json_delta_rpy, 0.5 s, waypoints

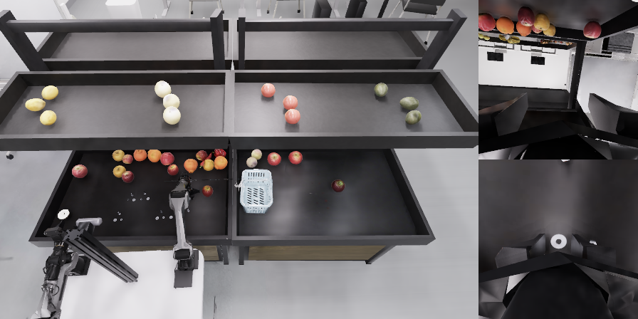R 443 -262 18, -3 0 -100, -9 100 0, 32. L 182 312 276, 99 8 -15, -9 99 -9, 86. Camera -445 -565 1627, 60 -2 -80, -4 -100 0

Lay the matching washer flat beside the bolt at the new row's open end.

{"right": {"position": {"x": 0.7, "y": -0.1, "z": -7.2}, "rotation": {"roll": 0.0, "pitch": -0.8, "yaw": 0.1}, "grip": 0.39}, "left": {"position": {"x": 0.0, "y": -0.1, "z": 0.2}}}
